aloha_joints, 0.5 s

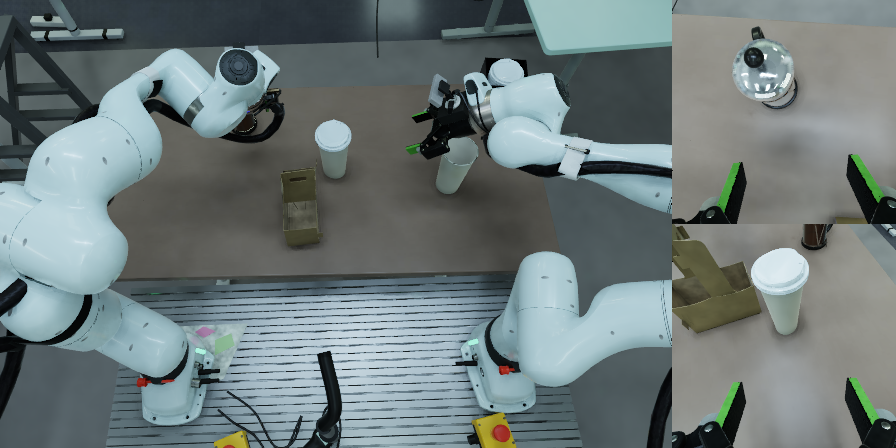R joints 78 -52 -66 -152 -5 153 -56, 449 -192 202, 20 74 -64, 97 -26 0, 89. L joints -28 -6 2 -128 30 141 -52, 555 205 182, 44 14 -89, 17 -98 -7, 89. Camera -222 -8 1124, 43 0 -90, -3 -100 -1
[-0.484, -0.096, 0.036, -2.243, 0.530, 2.465, -0.914, 1.00, 1.353, -0.903, -1.147, -2.651, -0.090, 2.665, -0.983, 1.00]

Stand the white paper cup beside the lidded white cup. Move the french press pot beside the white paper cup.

[-0.378, 0.007, 0.055, -2.290, 1.138, 2.736, -1.500, 0.99, 0.976, -1.088, -1.124, -2.703, -0.175, 2.390, -1.088, 1.00]
